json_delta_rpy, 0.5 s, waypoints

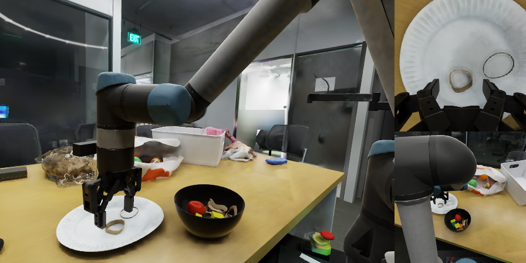R 477 276 40, 0 0 -100, 23 -97 0, 65. Camera 89 485 281, 62 -77 -11, -77 -63 6

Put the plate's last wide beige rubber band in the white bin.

{"arm": {"position": {"x": 0.5, "y": 0.0, "z": -14.8}, "rotation": {"roll": 0.3, "pitch": 0.3, "yaw": -3.1}, "grip": 0.30}}
